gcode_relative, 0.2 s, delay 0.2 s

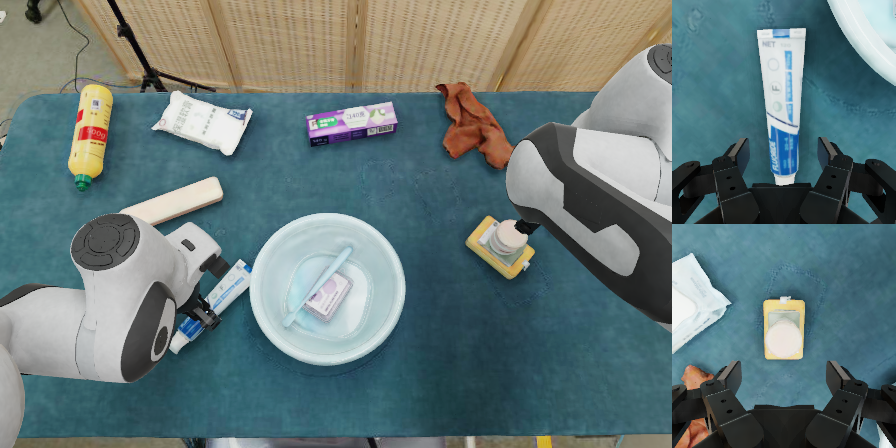R 553 -301 197, 0 0 -100, -79 62 0, 75. L 377 244 80, -1 0 -100, -58 -82 1, 62. Camera 244 -9 852, 37 3 -93, 9 -100 0

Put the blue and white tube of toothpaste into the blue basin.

T1 G91 G1 X0.0 Y0.0 Z0.0 A0.0 B0.0 C0.0 S75.0
T2 G91 G1 X0.1 Y-0.1 Z-8.5 A0.0 B0.0 C0.0 S61.6
